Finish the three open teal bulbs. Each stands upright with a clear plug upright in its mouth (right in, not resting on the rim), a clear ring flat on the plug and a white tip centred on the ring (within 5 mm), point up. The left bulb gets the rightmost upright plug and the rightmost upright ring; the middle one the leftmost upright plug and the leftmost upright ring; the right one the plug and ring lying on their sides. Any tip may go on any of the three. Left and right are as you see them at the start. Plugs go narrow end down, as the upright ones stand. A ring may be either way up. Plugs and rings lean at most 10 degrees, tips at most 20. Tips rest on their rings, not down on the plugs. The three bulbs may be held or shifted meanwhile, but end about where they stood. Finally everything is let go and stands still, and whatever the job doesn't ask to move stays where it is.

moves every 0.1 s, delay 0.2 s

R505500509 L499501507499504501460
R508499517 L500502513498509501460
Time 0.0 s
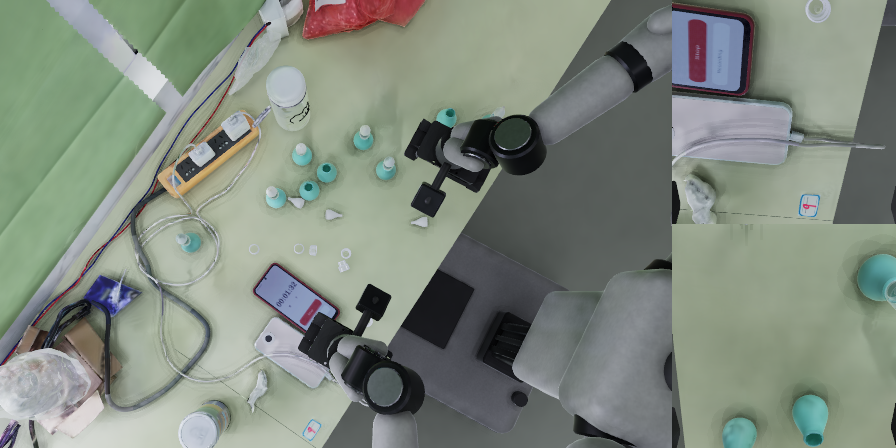C583 R546747305500600500412500547089e620659329 L503747226498600499588501452089e524660154

R519498537 L500504529496518501460
R526498551 L497503541495524503475
R533498564e533467482 L497503550495529504491e479501543
R533498564e527473483 L498503551496530505500e482500544
R530494564 L495502551496530506500
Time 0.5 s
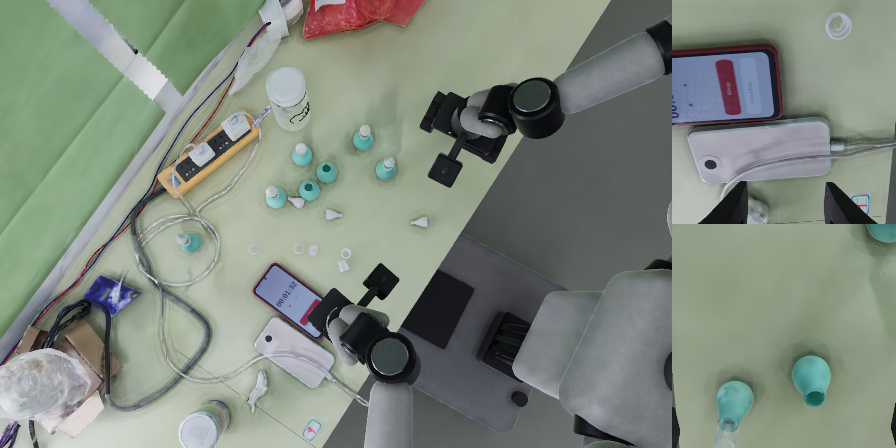C583 R555747319501600499411501546089e629652326 L502749238494600494572501431031e518663163

R528494564 L496503551496529506500
R534499560 L498505549496529506500
R533500557 L499506548497529506500
R526498549 L498505548498529507500
R521499541 L497505548498529507500
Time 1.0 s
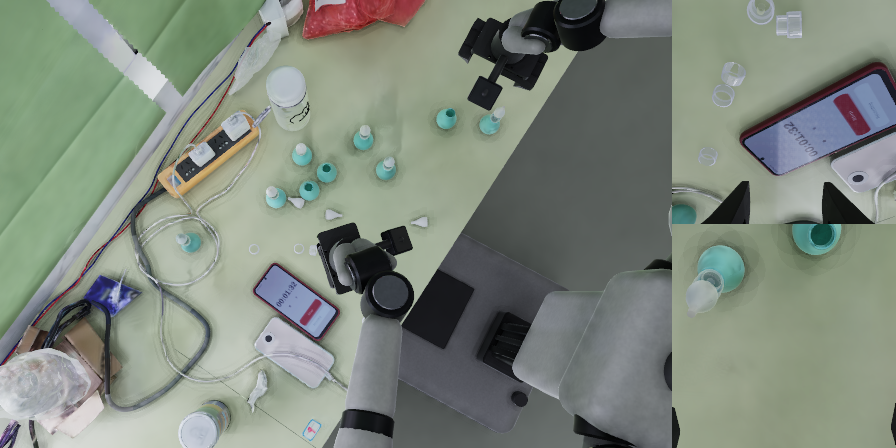C583 R571746350500600500412501547089e638644320 L499750264480598495528501404030e512665183

R513500525 L497504550499529507500
R508500516 L497504551501528507500
R502500505 L498503545502525506500
L499504538502522505500
R497500499 L498507525501514503500
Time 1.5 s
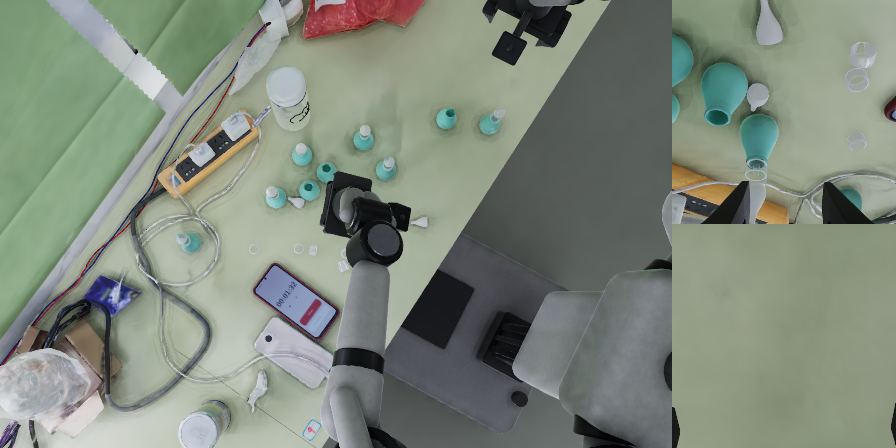C583 R580746366501600500412501548089e638643320 L497753288467594507478500402030e510668200

R497500499 L497509515501507501500
R498500500 L498508506500503500500
L500508501
L501504500
L501503499
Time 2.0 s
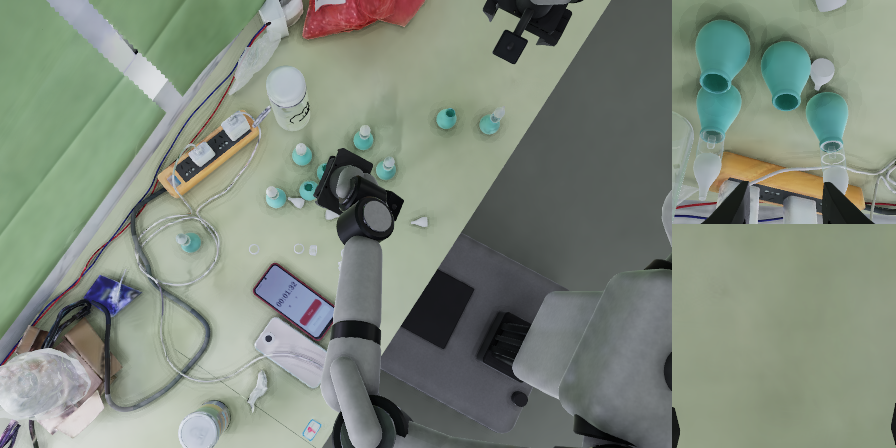C583 R580746367501600500412500547089e638644320 L495755298465592515461500408030e511670208

L500502499
L500502499
L500502499
hold
hold
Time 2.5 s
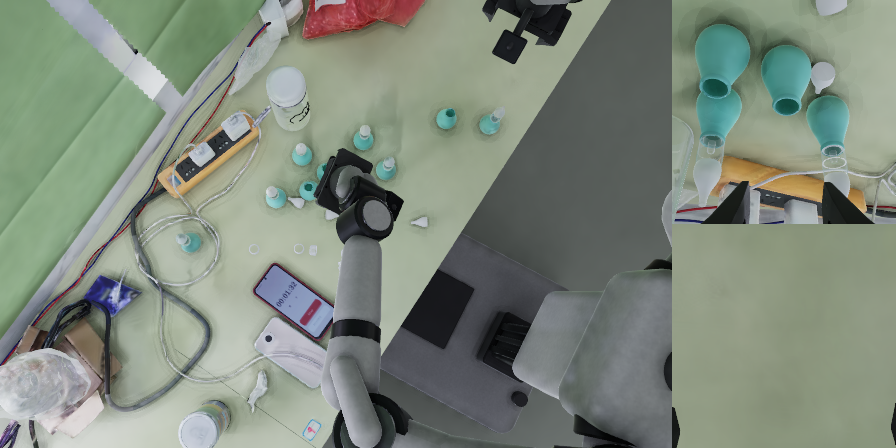C583 R580746366501600500412500547089e638644320 L495756298465593515461500408030e511671208

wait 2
L496509501
L492517502
L490528503
L490532505
L492532506
L494528506
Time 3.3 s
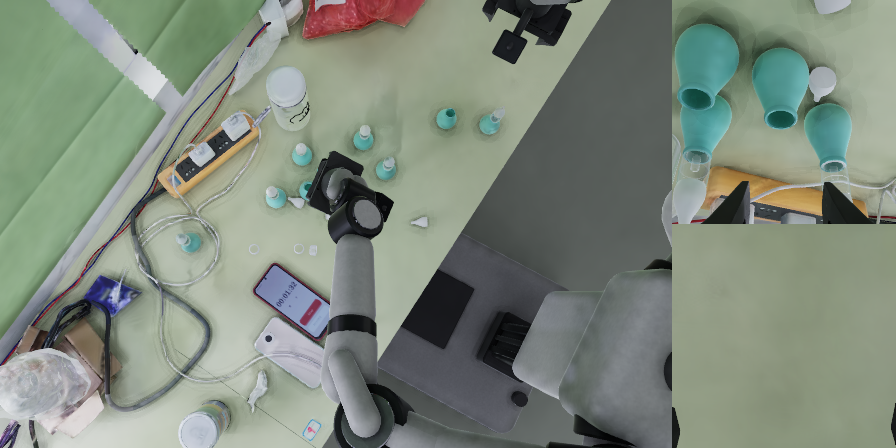C583 R580746366500600500412500547089e638644320 L490764298464592514461499408030e512675211

L496522506
L497518506
L498514504
L499510504
L500506503
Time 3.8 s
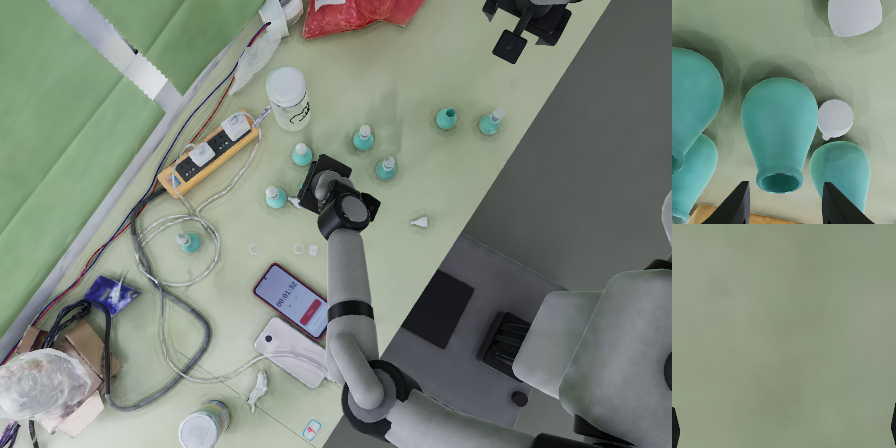C583 R580746367500600500412500547089e638644320 L486776300465592514461499408030e514683216

L499504503
L500502502
hold
hold
hold
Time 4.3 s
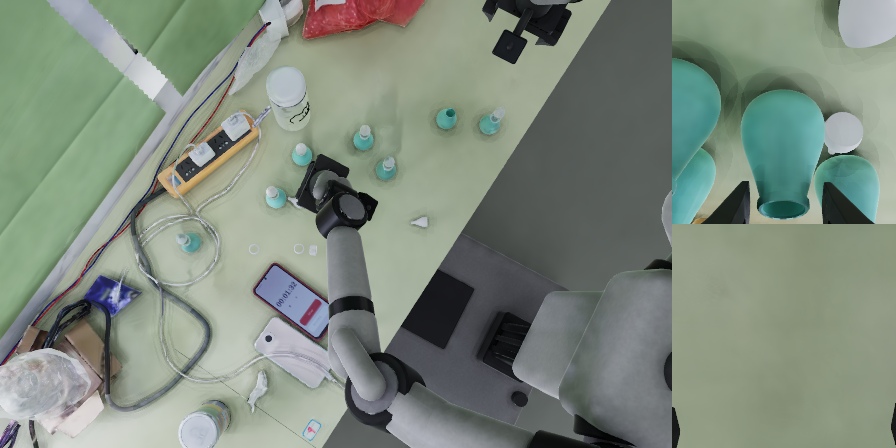C583 R580746367500600500412500547089e638644320 L485778301465593514461500408030e515685218

L501499501500500500482
L501500500500500500482
L501499500500500500488
L500500500500500500488
L499500500500500500488
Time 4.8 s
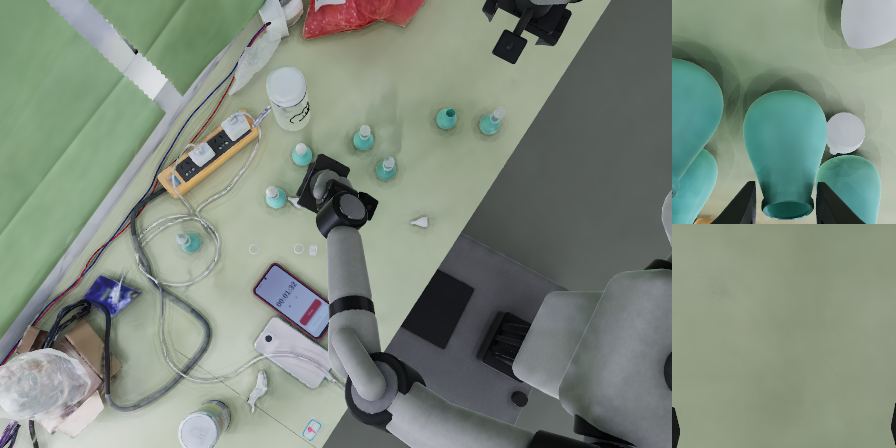C583 R580746367500600500412500547089e638644320 L486778301465593515461500408025e515685218

L500498500
L500496501
L497495503
L497495507
L495497510
L493500511
L495502510
L498503508
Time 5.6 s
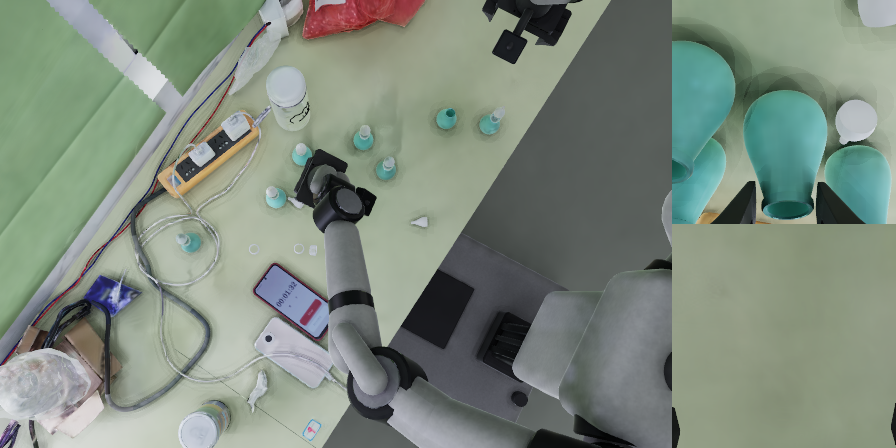C583 R580746367500600500412500547089e638644320 L484777303465593514461500408025e516684220

L501505504
L499504502
L499502501
hold
hold
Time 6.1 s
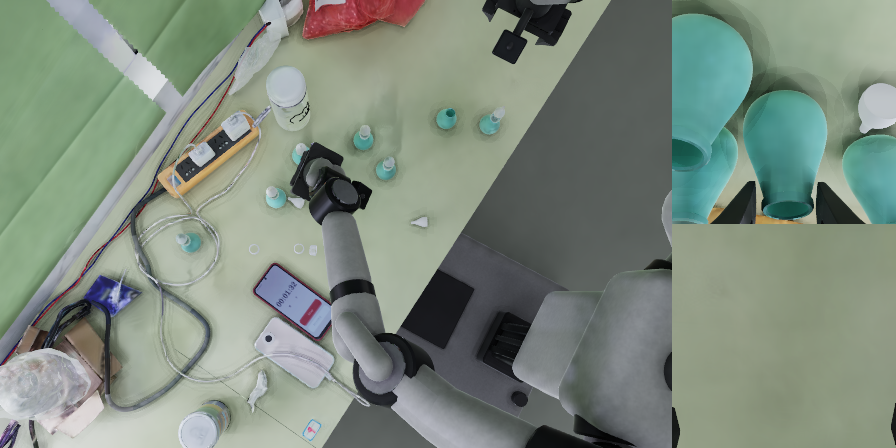C583 R580746367500600500412500547089e638644320 L483778306465593515461500408025e518685224

hold
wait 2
L500501500500500500514
L500501500500500500507
L500500500500500500505
hold
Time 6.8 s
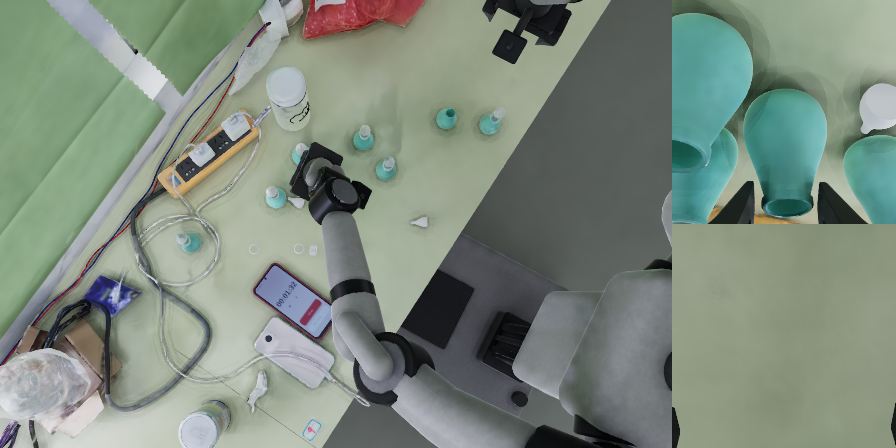C583 R580746367500600500412500547089e638644320 L483778306465593515461500408030e518685224

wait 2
L502493497
L503486495
L503488484500500501500
L497490475501500503500
L497502466500500503500
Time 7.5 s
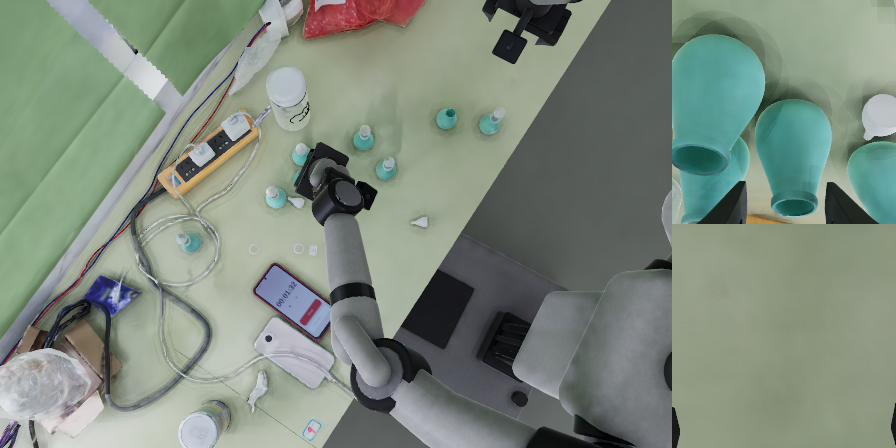C583 R580746367500600500412500547089e638644320 L486776306467593516459501409033e517684222

L496509465500500503500
L497514478
L496514491
L497509500
L500506502
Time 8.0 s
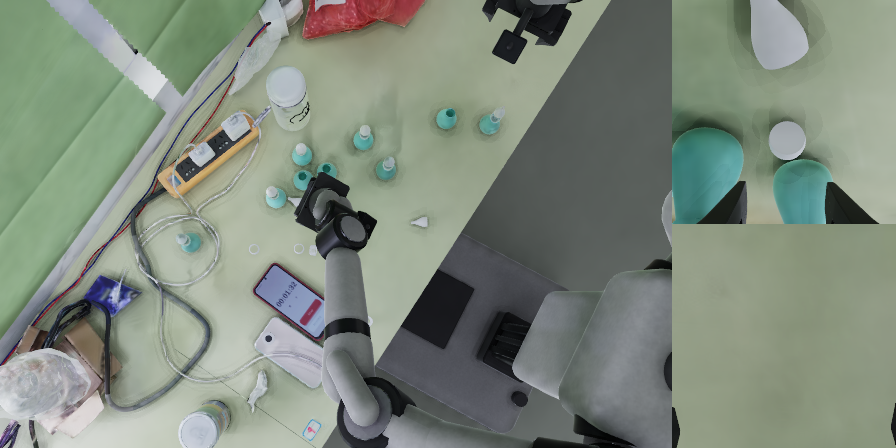C583 R580746367500600500412500547089e638644320 L484778293464592517458499409033e513682211

L500502502
hold
hold
hold
L496507502
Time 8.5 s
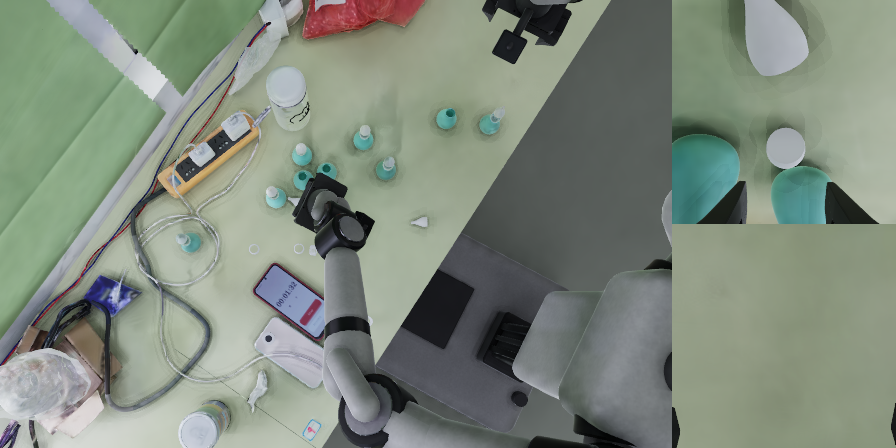C583 R580746367500600500412500547089e638644320 L484780293463592517458500409033e513684212

L494511503
L496513502
L501508502
L501506502
L499506502
L498507500
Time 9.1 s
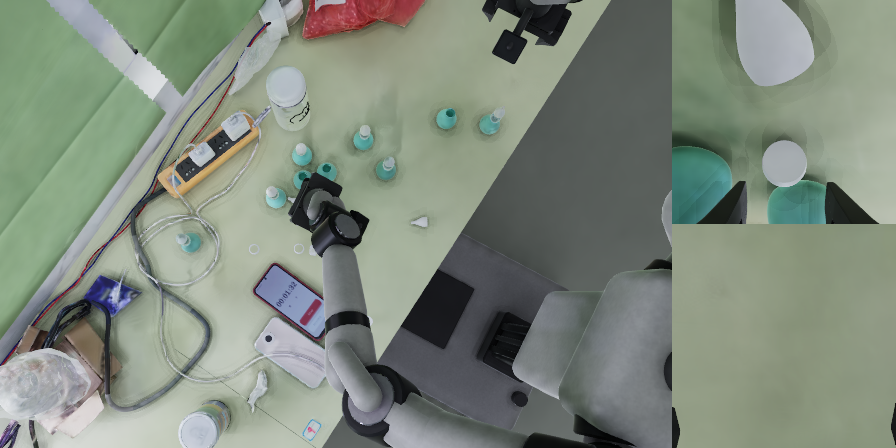C583 R580746367500600500412500547089e638644320 L482784294463591517459500409033e515686214

L500506500
L500505501
L499505502
L499506501
L501504500
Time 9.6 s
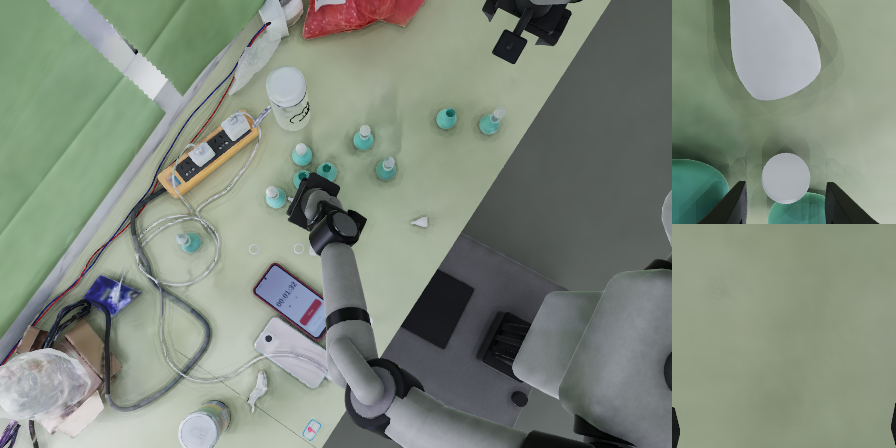C583 R580746367500600500412500547089e638644320 L480786295462591517459500409033e516688216

L502502500
hold
hold
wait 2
L501500500500501500476
L500500500500501500476
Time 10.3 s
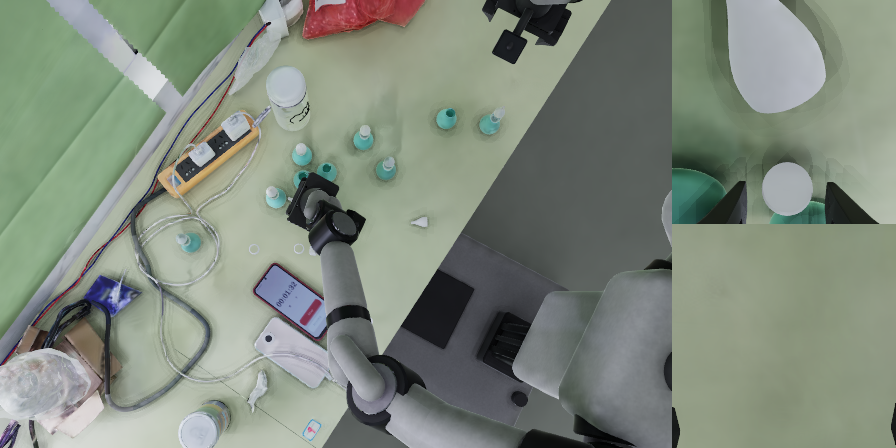C583 R580746367500600500412500547089e638644320 L480788295463591517458500409033e516689217

L500500500500500500489
hold
hold
hold
L504493497500498500500
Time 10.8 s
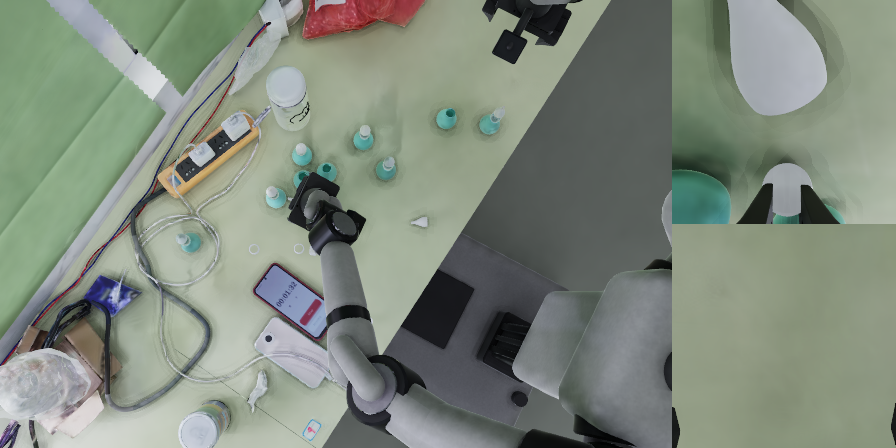C583 R580746367500600500412500547089e638644320 L480788295463591517458500409011e516688216

L508487495500496500500
L518480490500488500500
L520474485500479501500
L530480482499474500500
L533489480499472500500
L536497479500471500500
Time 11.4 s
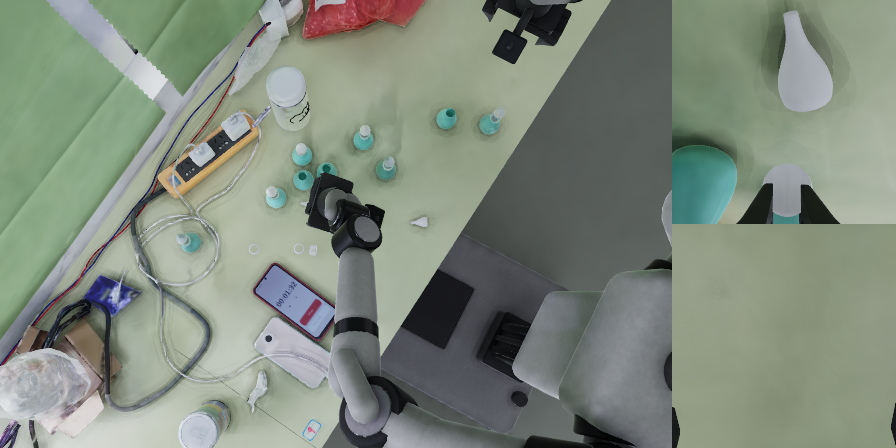C583 R580746367500600500412500547089e638644320 L489780292460591510478501402011e514686210

L539502479500470499500
L540509480499471498500
L541509486500473498500
L535513490501478499500
L530517492501482499500
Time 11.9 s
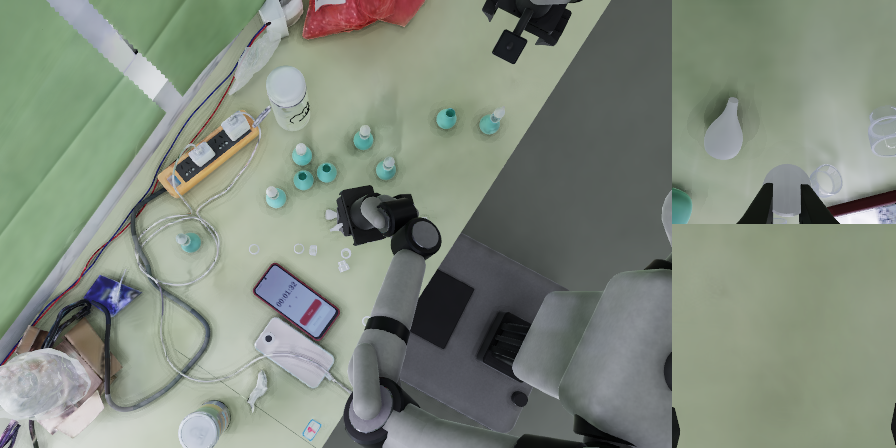C583 R580746367500600500412500547089e638644320 L504779281460591487531500405011e516691210

L518517494500488499500e509509515
L510514495499493500500e506504512
L504507499
L500503502
hold
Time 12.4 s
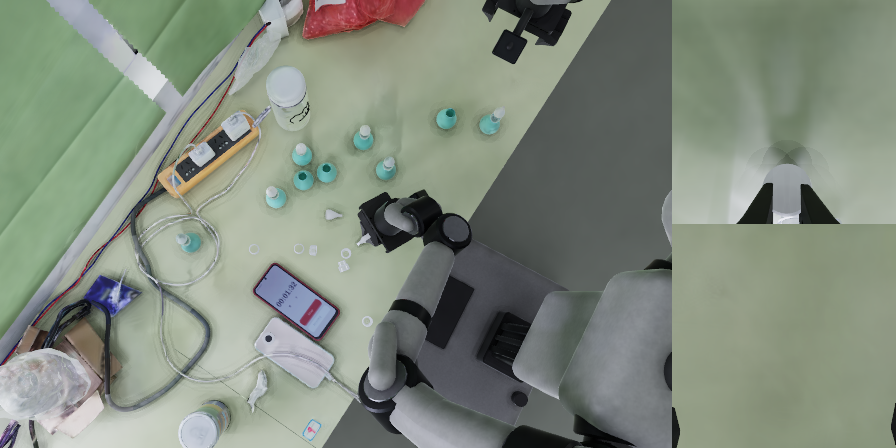C583 R580746367500600500412500547089e638644320 L515786277465591478552499415011e520698216

hold
hold
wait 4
L500502500
L500501500501500500521
L500501500500500500521
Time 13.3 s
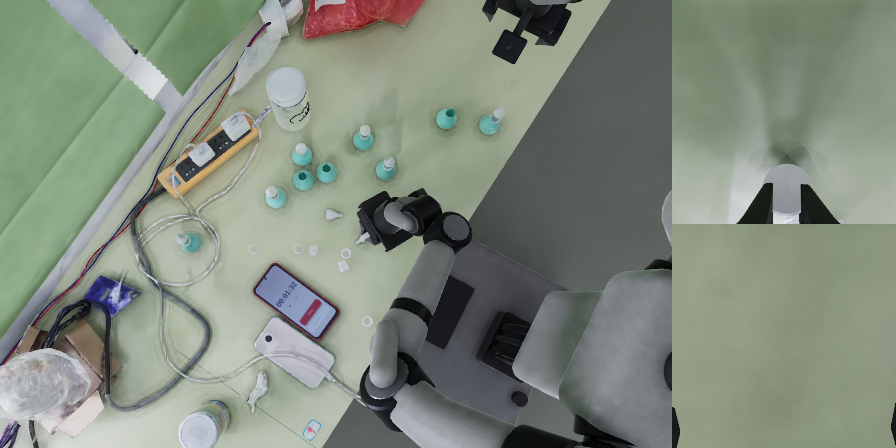C583 R580746367500600500412500547089e638644320 L514787277465591478553500415011e521698217

L500500500500500500513
hold
hold
hold
hold
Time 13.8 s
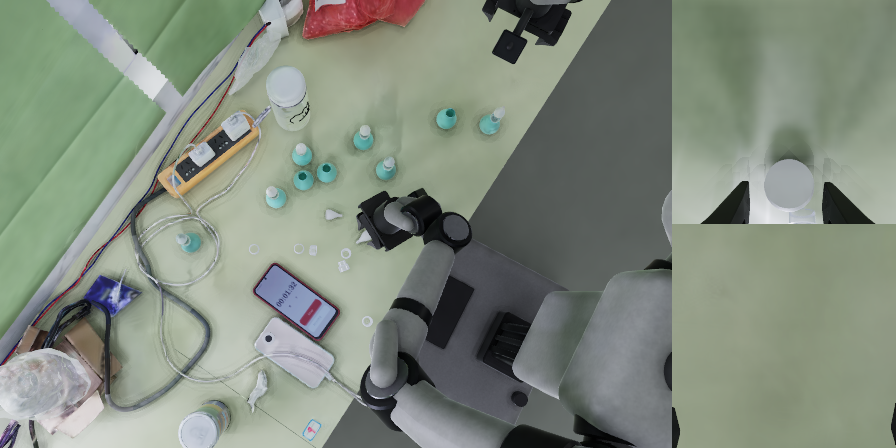C583 R580746367500600500412500547089e638644320 L514787278464591479552501415030e520698216

L498492501500502499500
L495484503500504499500
L488473510500511499500
L482466515500516500500e486464496
L474468522500523500500e486462495
L468472528500529500500
L466481529500531500500
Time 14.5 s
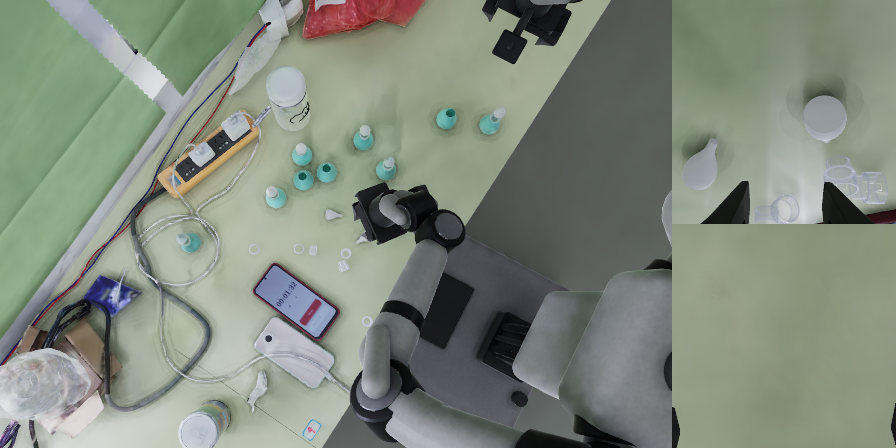C583 R580746367500600500412500547089e638644320 L510777283463592486536500407030e517690215

L465488527500531500500
L465490525499530499500
L466487526499529500500
L472487524500524501500
L481490522500519500500
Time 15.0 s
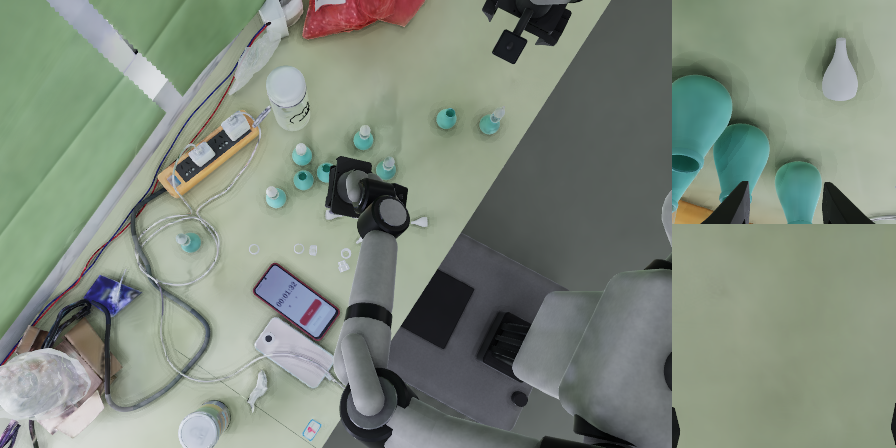C583 R580746367500600500412500547089e638644320 L495770297463593507482500402030e514679214

L489501514500511499500
L492510508500504500500
L497511503
L503509502
L503503502
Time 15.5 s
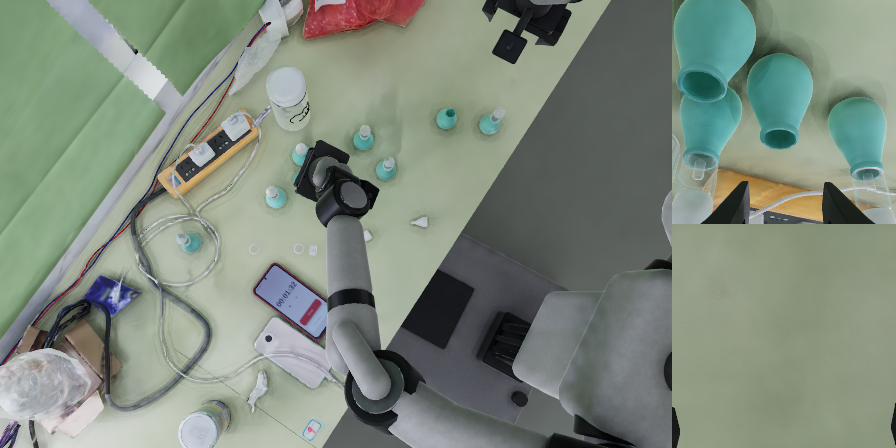C583 R580746367500600500412500547089e638644320 L485769304464592515462500408030e515677220

hold
hold
hold
L498506502
L496511502
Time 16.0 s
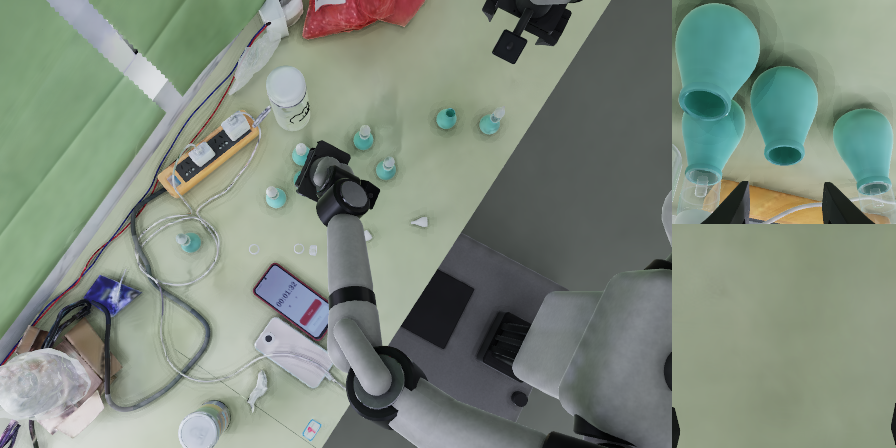C583 R580746367500600500412500547089e638644320 L486770305465592515461500408030e516679221

L497513502
L500508502
L500506503
L499506502
L499507500
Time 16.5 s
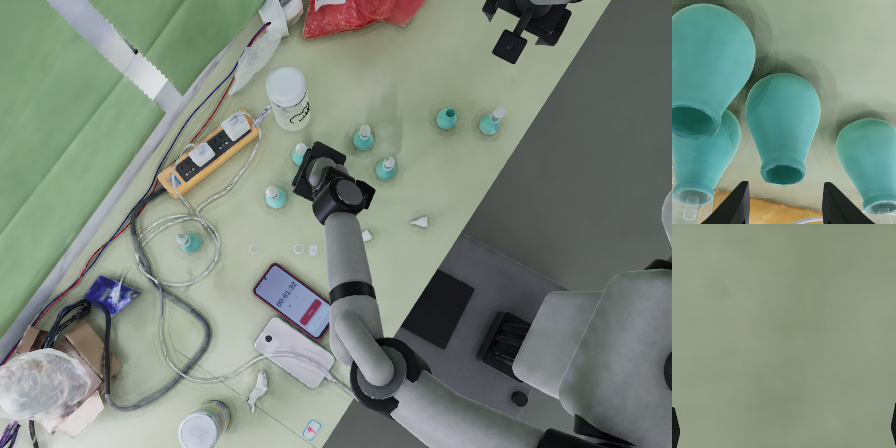C583 R580746367500600500412500547089e638644320 L484774306464592515461500408030e517681223

L500506501
L500505502
L500505502
L500506501
L500504500
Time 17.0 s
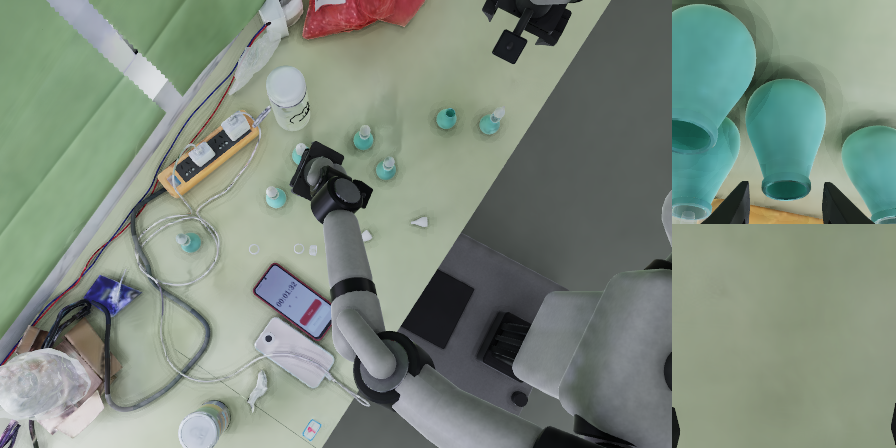C583 R580746367500600500412500547089e638644320 L483777306464592515461500408030e518683225

hold
hold
hold
L501500501500501500482
L501500501500501500482
